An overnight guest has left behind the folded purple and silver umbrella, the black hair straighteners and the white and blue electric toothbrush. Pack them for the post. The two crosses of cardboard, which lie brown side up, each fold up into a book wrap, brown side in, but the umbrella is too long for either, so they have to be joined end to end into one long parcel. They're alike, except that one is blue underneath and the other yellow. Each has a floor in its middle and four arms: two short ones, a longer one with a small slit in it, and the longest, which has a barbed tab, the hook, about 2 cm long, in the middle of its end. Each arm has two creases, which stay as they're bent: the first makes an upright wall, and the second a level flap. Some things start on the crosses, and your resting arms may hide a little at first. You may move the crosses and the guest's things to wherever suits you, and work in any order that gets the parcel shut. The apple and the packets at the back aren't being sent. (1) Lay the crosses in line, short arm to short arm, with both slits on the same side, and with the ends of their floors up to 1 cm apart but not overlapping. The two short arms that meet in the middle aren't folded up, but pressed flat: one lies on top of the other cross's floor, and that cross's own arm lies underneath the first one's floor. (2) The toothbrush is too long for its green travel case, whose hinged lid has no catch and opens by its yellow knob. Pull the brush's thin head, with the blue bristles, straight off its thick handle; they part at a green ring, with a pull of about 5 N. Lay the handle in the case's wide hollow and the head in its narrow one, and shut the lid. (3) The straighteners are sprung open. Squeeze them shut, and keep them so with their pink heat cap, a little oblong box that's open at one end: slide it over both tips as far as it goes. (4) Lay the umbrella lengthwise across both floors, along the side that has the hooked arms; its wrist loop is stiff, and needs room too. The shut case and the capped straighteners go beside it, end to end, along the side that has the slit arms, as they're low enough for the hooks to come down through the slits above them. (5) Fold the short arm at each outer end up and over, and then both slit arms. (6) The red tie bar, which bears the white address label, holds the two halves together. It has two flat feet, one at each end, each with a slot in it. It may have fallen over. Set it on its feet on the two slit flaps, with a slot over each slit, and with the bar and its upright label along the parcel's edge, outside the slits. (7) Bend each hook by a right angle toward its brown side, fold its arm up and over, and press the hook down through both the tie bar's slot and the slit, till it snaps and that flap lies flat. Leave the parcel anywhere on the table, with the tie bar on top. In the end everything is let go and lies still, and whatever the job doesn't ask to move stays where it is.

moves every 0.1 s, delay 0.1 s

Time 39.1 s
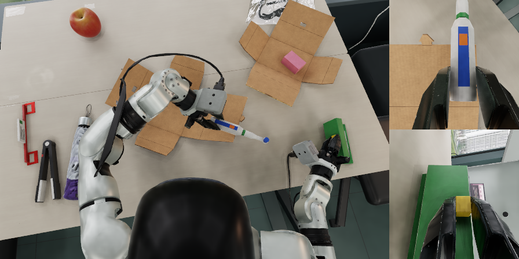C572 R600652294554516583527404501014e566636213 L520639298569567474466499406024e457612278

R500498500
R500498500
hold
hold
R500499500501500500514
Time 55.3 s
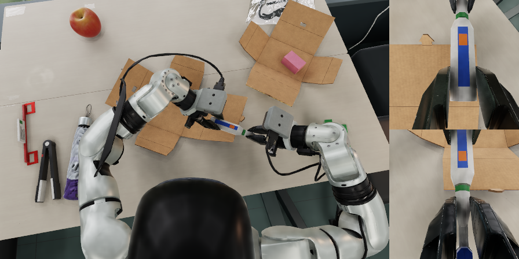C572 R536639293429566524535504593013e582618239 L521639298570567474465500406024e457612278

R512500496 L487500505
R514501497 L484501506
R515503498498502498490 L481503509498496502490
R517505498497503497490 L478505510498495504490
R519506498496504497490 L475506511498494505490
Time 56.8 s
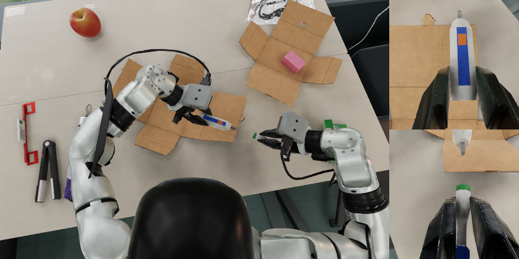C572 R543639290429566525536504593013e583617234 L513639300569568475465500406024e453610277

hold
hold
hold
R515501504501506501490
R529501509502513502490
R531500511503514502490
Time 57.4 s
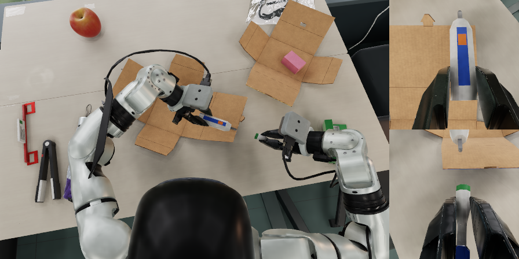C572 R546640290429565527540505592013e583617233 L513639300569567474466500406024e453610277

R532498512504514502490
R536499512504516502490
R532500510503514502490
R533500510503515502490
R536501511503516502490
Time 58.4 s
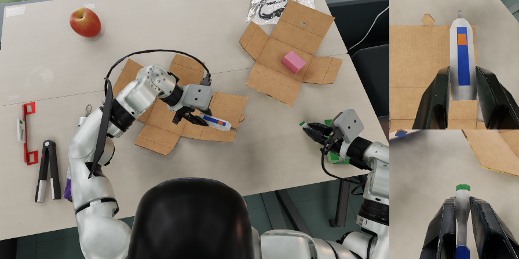C572 R576642298446559561576503564013e582620227 L513639300569567474466500406024e453610277

R536505507501517500490
R531504506500515500490
R532505504500515500490
R536507503499518500490
R529506502499515500490
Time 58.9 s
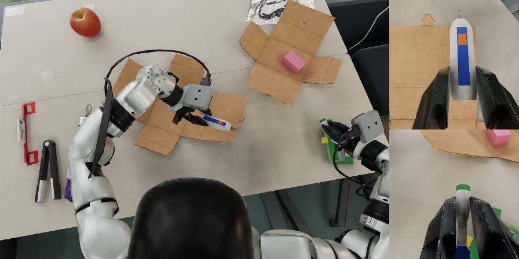C572 R590644299462558572589503545013e581620228 L513639300569567475466500406024e453610277

R529509500498515499490
R533512498496517498490
R525510498497513499490
R524510497496513499490
R524511496496514498490
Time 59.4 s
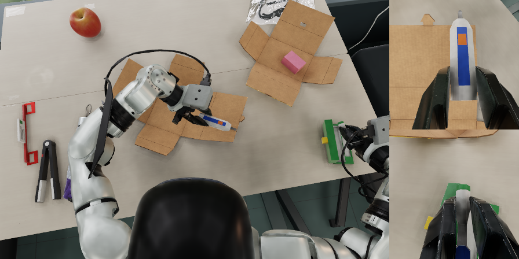C572 R603648299480561576597504523013e581621229 L513639300569567475466500406024e453610277

R525512495495514498490
R517513497497510498490
R512514498498506499490
R507514499498503499490
R505512499498502499490
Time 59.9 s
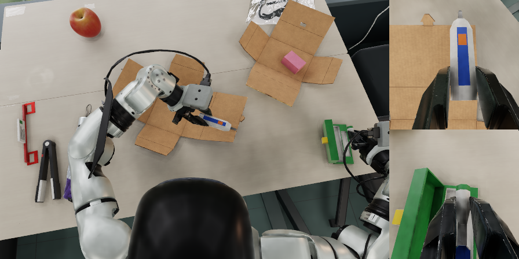C572 R611653297493565576600503507013e581622230 L513639300569567475466500406024e453610277

R503511499498502499490
R503509500
R503508500499501499490
R503509500499502498490
R501508500
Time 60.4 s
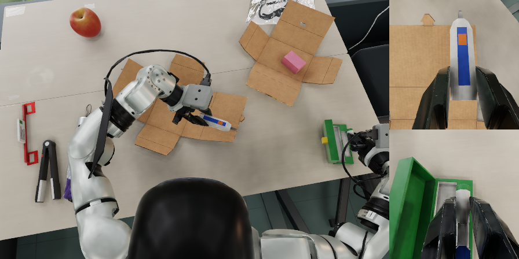C572 R613658296496566575600503503013e580623231 L513639300569567475466500406024e453610277

R500505501
hold
hold
hold
hold
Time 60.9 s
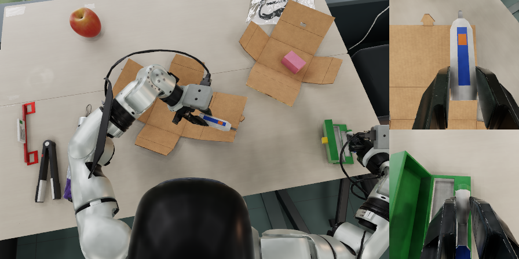C572 R614659296497567575600502502013e580624231 L513639300569567475466500406024e453610277

hold
hold
hold
hold
hold
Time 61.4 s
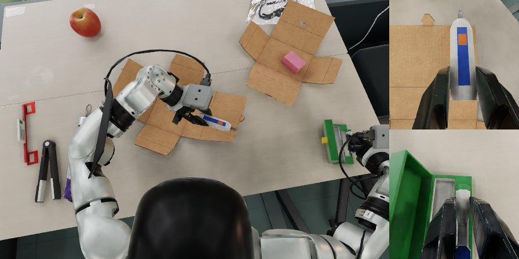C572 R613659296497567574600502502013e580624231 L513639300569567475466500406024e453610277

hold
R500503500
R501507500
R502509500
R502510499
R501510499
R501509499
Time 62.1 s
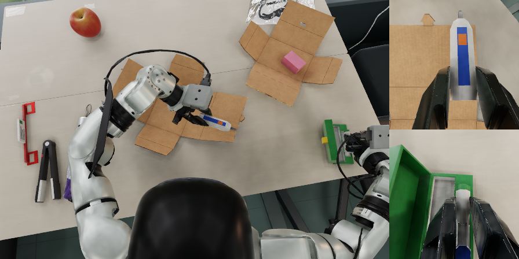C572 R613662297497566575600501503013e579625232 L513639300569567475466500406024e453610277

R501507499
R501505498
R500503499
R500502499
hold
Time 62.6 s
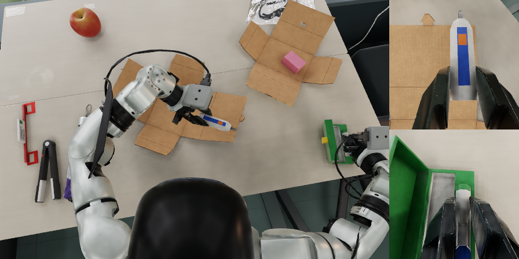C572 R613664297497567575600501503013e579625233 L513639300569567475466500406024e453610277

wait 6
R501501499499499500490
R502502499
R502502499
hold
R501500499499500499514
R501500499499500499510
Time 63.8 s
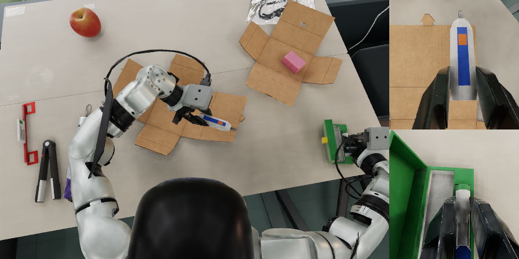C572 R614665297497567574600502503014e579625234 L513639300569567475466500406024e453610277

R500499499499500500506
R500498501
hold
hold
R500489500
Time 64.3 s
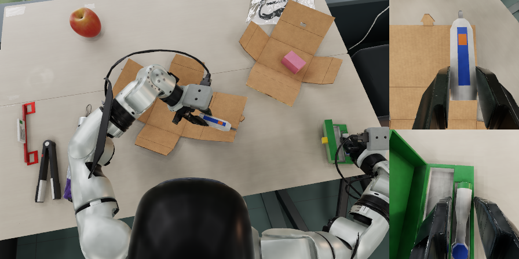C572 R614665296497568573600502503023e579625233 L513639300569567475466500406024e453610277

R500480498
R500473498
R498471499
R481466508505494502527
R463463516508487503527
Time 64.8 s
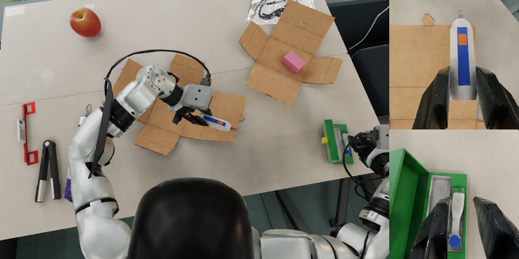C572 R614656295498569573600500504029e581622231 L513639300569567475466500406024e453610277

R451460521510483504514
R449459520510482504500
R454466516508485504500
R459472513506487503500
R462475512505489503500
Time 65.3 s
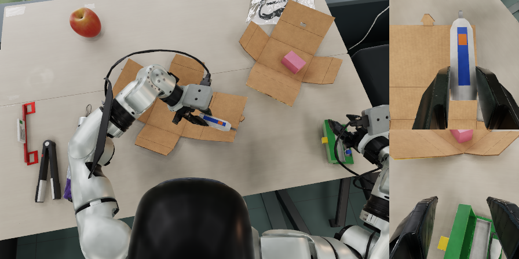C572 R595641304477559577596502527049e582620230 L513639300569567475466500406024e453610277

R476483508504493502500
R474487507503493502500
R470486508503492502500
R462482509503490503500
R475488506502494502500
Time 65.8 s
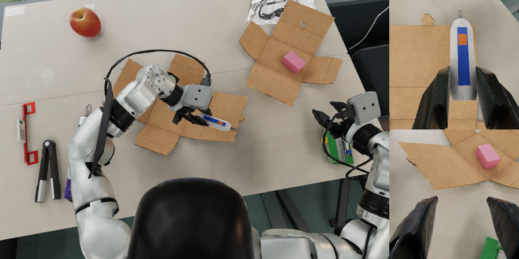C572 R581634308465555576591501541049e582620233 L513639300569567475466500406024e453610277

R474491505501494502500
R469491505501494502500
R460489506501492502500
R472494504501494502500
R472498501500493502500
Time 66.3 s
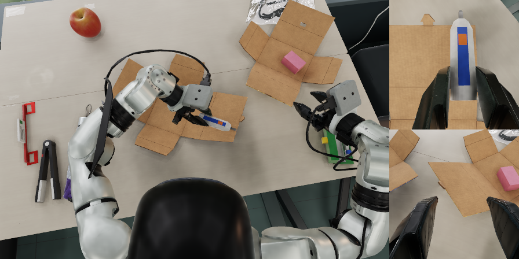C572 R568629311457553573586501550049e581619238 L513639300569567475466500406024e453610277

R467498501499492501500
R458495501499490501500
R471498500499493501500
R471501495498491501500
R466500492497487500500
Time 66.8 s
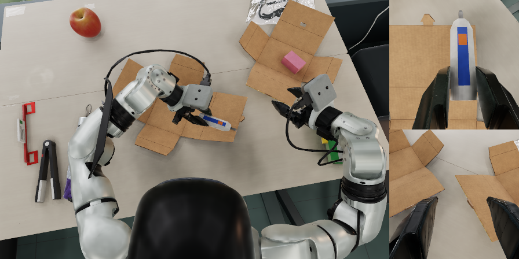C572 R554627312449554567580500560049e580619243 L513639300569567475466500406024e453610277

R465499492498487500500
R468502486496484499500
R468504482496481498500
R469504478496479497500
R471504476496478496500
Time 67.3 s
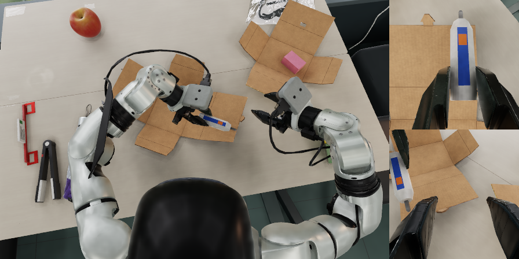C572 R542628308439558553566501575049e580618246 L513639300569567475466500406024e453610277

R473505476496479496500
R476506479496481497500
R481506484497485499500
R485506492499491499500
R487506498500495500500
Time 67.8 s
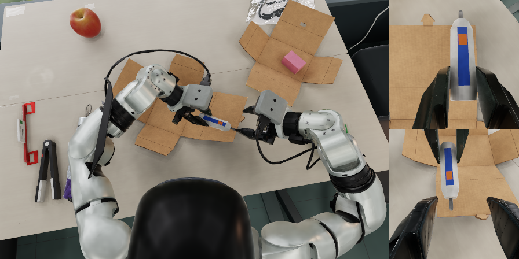C572 R530631298430565528539503592049e580615248 L513639300569567475466500406024e453610277

R489506501
R492506502500498501500
R493504502
R493503503501499501500
R492503503501499501500
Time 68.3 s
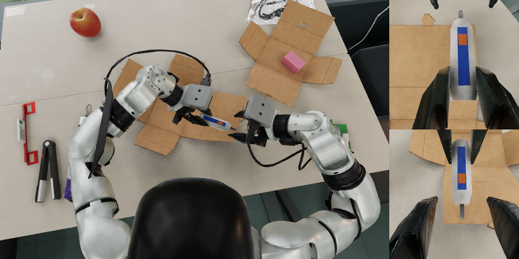C572 R526635296429566523535504594049e579616250 L513639300569567475466500406024e453610277

R492503502
R494501503
R497499503
R498498503
R498497503
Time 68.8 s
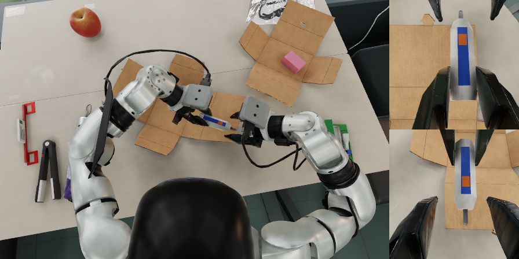C572 R524636296429567522533504594049e578617251 L513639300569567475466500406024e453610277

R498497503
R498497503
R500498503
R501498503
R500498502
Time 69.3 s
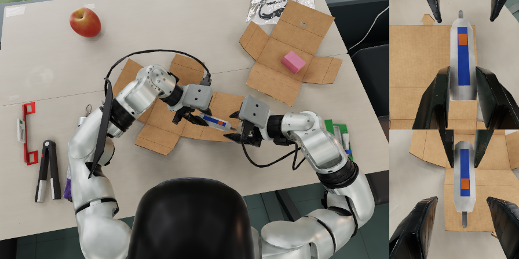C572 R524636297428566523534504594049e578618251 L513639300569567475466500406024e453610277

hold
hold
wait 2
R495504501
R492507503
R491510503
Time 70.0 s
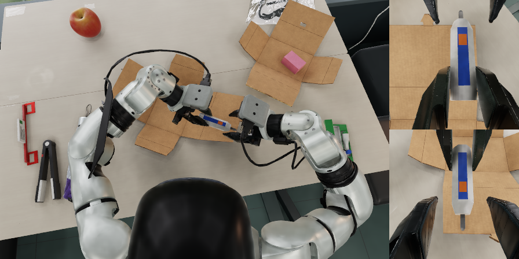C572 R523636298428565523534503594049e577618251 L513639300569567475466500406024e453610277

R496508502
R497507501
R496506502
R494507502499500500500
R494507502
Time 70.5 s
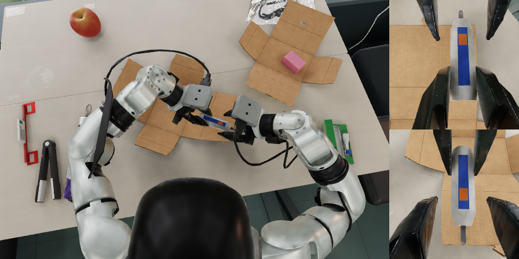C572 R520638299428565523534503594049e576620253 L513639300569567475466500406024e453610277

R494507501
R497505501
R499504500
R500502500
R500501500500500500461
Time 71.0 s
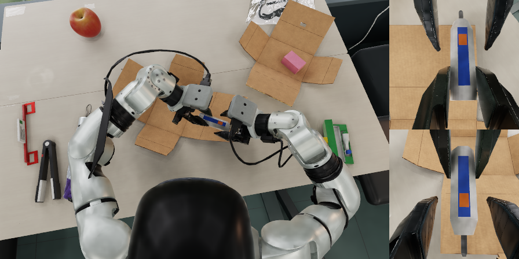C572 R518640299428565523534504594049e575621254 L513639300569567475466500406024e453610277

R500501499500500500461
R500501499500500500475
R500501499500500500487
R500501499500500500487
R500501499500500500487
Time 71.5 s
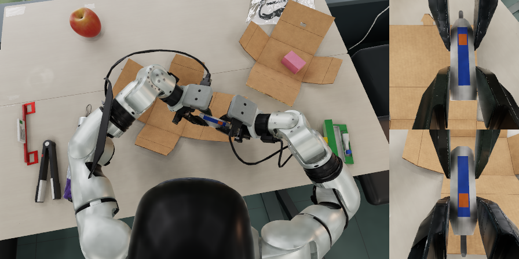C572 R518640299428565523534504594024e575621254 L513639300569567475466500406024e453610277

hold
hold
hold
hold
L500500500500500500526
L500500500500500500526
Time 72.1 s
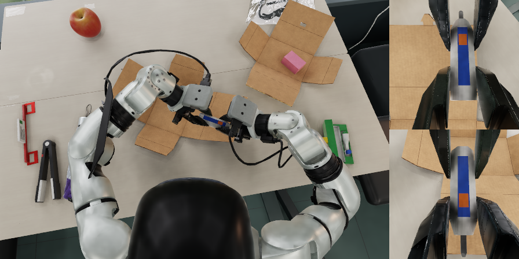C572 R519640299428565524534504594024e575621254 L513639300569567475466500406027e453610277

L500500500500500500517
hold
hold
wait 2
L494492502
L488483505
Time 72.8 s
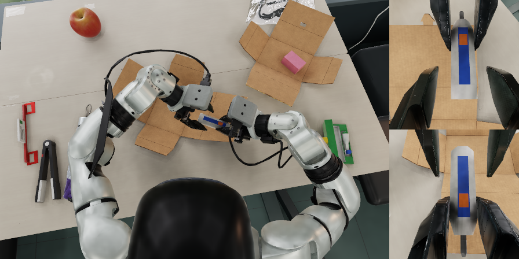C572 R519641299428565523534504594024e575621254 L513639300569568475466500406048e453610277

L484477506
L483477506
R504496499 L477490498501498492500
R509491497 L470502491504496485500
R509491497 L480503489504498487500e468509478
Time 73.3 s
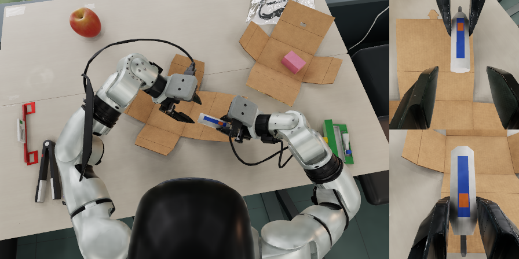C572 R519640299428565524534504594024e575621254 L503633302572565477469502405048e448607275

R516493506499502500490 L489498489506500488500e477504482
R525495515498505500490 L488501489505500488500
R534495524498508499490 L480507488505498487500
R526496519500506499490 L488500492505499489500
R526496518500507499490 L488498493506499489500
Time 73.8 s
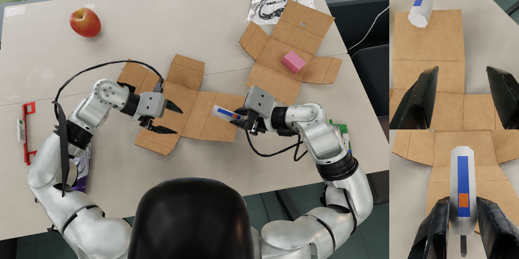C572 R528637304430566527539505592024e577617252 L494637298583553484474512404048e435612264

R530497518499508498490 L484500492507498489500
R537495523499510498490 L479503491507496488500
R528497517500507499490 L487499494506498490500
R529498515499509499490 L487499494507498490500
R533498515499511498490 L482501494509496490500
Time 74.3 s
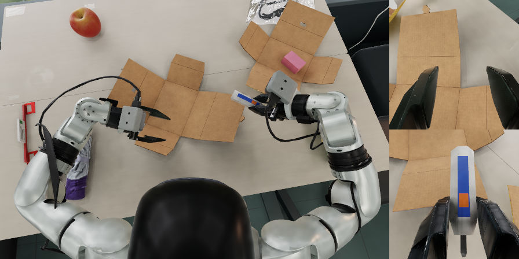C572 R540635311434567534549505587024e578613253 L487638294590542491480524405048e429614256

R540497518499513498490 L477503492509494490500
R530498513499509498490 L484499495508496492500
R532498511499512498490 L483499496510495493500
R536499509499515498490 L479502494512493492500
R536499508500516498490 L478503493511493493500
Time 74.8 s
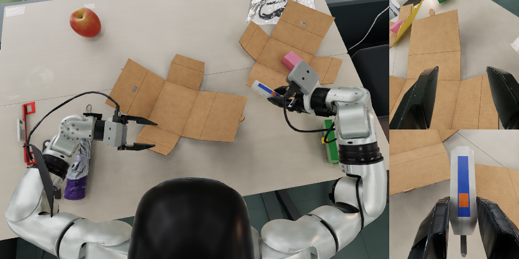C572 R554635317442569542562505578024e579611253 L479640291595531502489537408048e426616248

R538500505500518499490 L478500494515492494487
R541501502500521499490 L475501494517490495487
R542501498500524499490 L475502493519489498493
R538500494500524499490 L478502493520489501500
R536500490501524499490 L483501494520490505500
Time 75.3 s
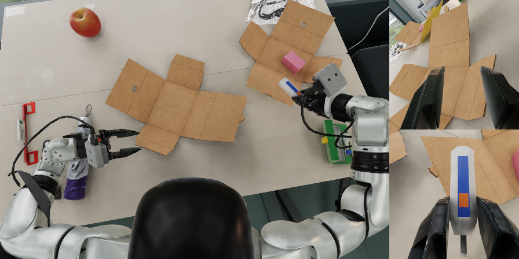C572 R571638317459572556583504556024e581611248 L469642289595520522506557418035e425617240

R536501488502524499490 L485500495519490507500
R536502486502522499490 L489500496517490508500
R535503485503520500490 L492499497516491507500
R527502487503515500490 L495499498512493506500
R526504485503513500490 L495499500511493506500
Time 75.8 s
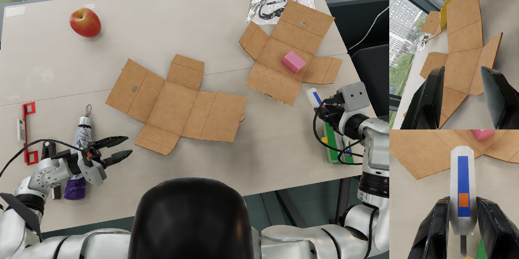C572 R587642309481573566597502525024e582614239 L463642287589520542512577438035e423616231

R527507483503512499490 L495500499510493506500
R531511479503512499490 L495501499510493507500
R522503487503508498490 L497501499507495505500
R523504486503507497490 L497502499506495506500e504508485
R524510482502507498490 L497504498506494506500
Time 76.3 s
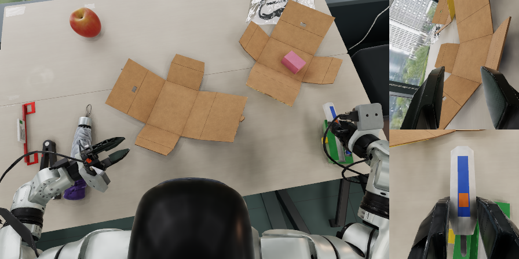C572 R597647301492571570600503509024e582619230 L462641287582519553511587452035e424618224

R529516476502508498490 L497505497507493508500
R522508484502506498490 L498504497505495507500
R517514488502504498490 L500506497505494509500
R515523489501504499490 L502510497505493510500
R514527488500504499490 L502511497505493510500
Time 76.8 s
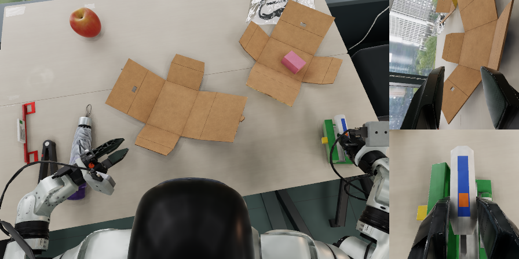C572 R605654294499569572600502499024e580622225 L461643287575521563505592462035e427622218

R508516492 L507516497500495512500
R504506495 L510520496496496514500
R502501496 L511521496495496513500
R502501496 L511519496493498509500
R502501496 L510518495492499506500
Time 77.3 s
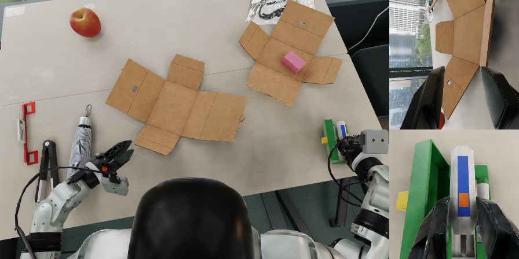C572 R607659292501569573600502497024e579625223 L464648288564533569491593464035e430625213

R502501497 L510516494491500504500
R502500498 L509514494492500503500
L509513494493501503500
L508512494493501503500
L508512493493501503500
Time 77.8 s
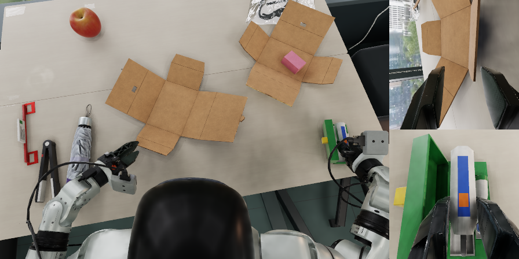C572 R608660291501569572600501497024e579625223 L466652288561542567485589457035e430626213

L507511493494501502500
L505509493495501501500
L504507493496501500500
L504506494497501500500
L504505494
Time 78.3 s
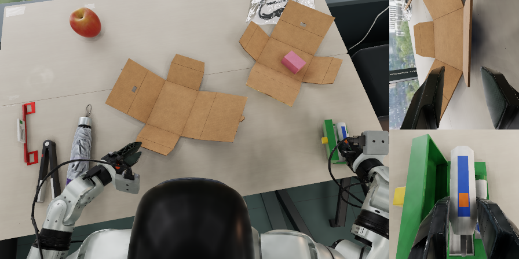C572 R608660291502570572600501497024e579625223 L468654288560546565483587454035e430627214

L503505494
L503505493497501500500
L502504495
L502503497
L501502498
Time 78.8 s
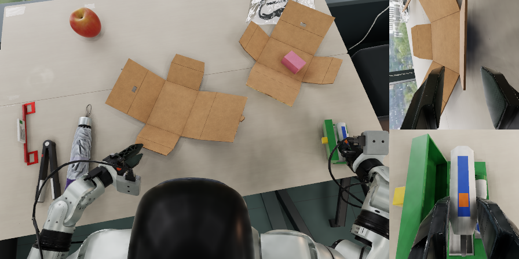C572 R608660291502570572600501497024e579625223 L468655287561547564482586453035e430626214

hold
hold
hold
hold
R499505500 L504503505
R499510500500499501490 L508506508
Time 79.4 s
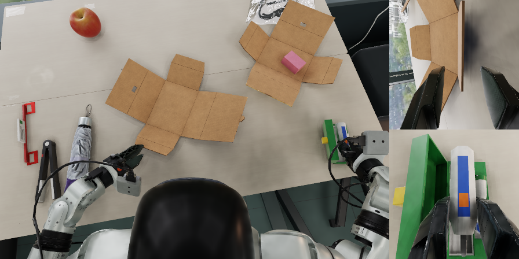C572 R608660291502570572600501497024e579625223 L469655286561548564482586452035e430627214

R499512500 L509508509501500499500
R498510500 L505508505
R498507500 L504506504
R497506500 L505505505
R497506501 L505505506
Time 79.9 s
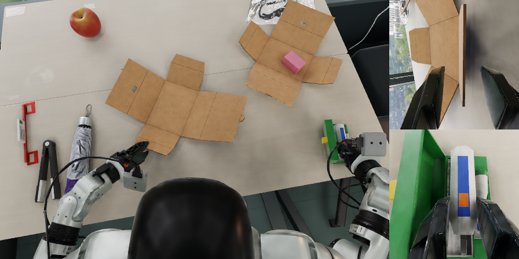C572 R608662291501570572600501497024e579626223 L472658289561547564482587454035e431630217

R497505501 L505506505
R498505501 L505505505
R498506501 L504505505
R498505501 L502504503
R497504500 L501503501
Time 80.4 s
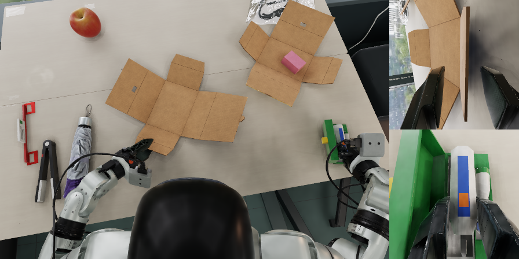C572 R608664291501570572600501497024e578626224 L474659291561547564482587454035e432632219

R497502500 L501501501500500499465
R497502501 L501500501501500499465
R497502501 L500500501501500499481
R497502501
R498501501
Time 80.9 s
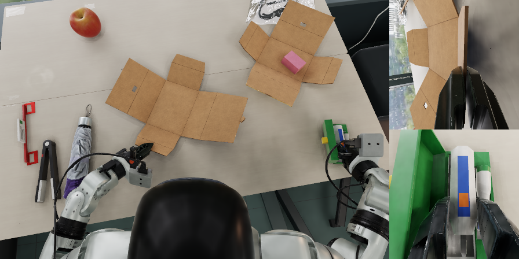C572 R608664291501570572600501497024e578626224 L474660291561547564483587453002e432633219

R498501501
hold
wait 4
R500500499499500499490 L499494512500506500499
L497489525500512500499
L499493530498518500499
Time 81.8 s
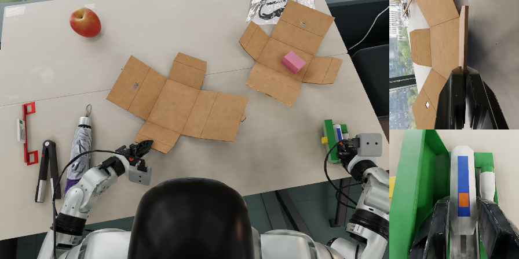C572 R607664291500570572600501498024e578627224 L474658295564545562480588457002e432632224

R501501499 L501501528497520499499
R501501499499501499514 L504506524496521499499
R501501499499501499506 L505508521495521499499
R501491498 L503513514496517500499
R500481497 L501520507496512501499
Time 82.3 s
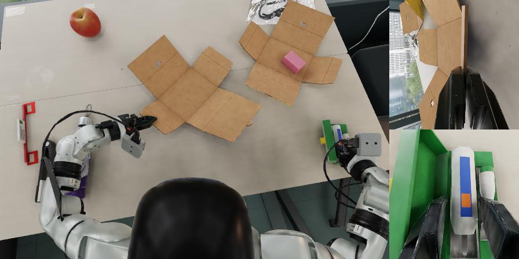C572 R607664291501570571600500498031e578626223 L478656309581544540468589466002e433629249

R500473497 L497517501496506502499
R499469500 L497509499497502501499
R499467500506506500500 L497502499
R498466499509513499500
R493468499511518499500
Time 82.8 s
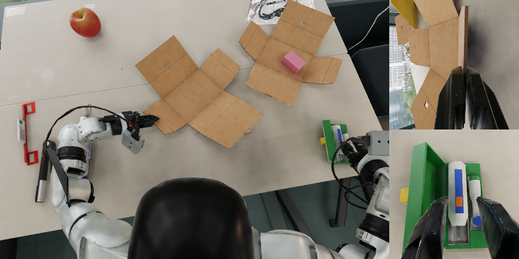C572 R608654290506569572600499493029e579624222 L478660310583545532465587466002e437628257

R490472498510520498500
R483481496507521498470
R478488494505521498470
R472498492502521499486
R469505490500521499500
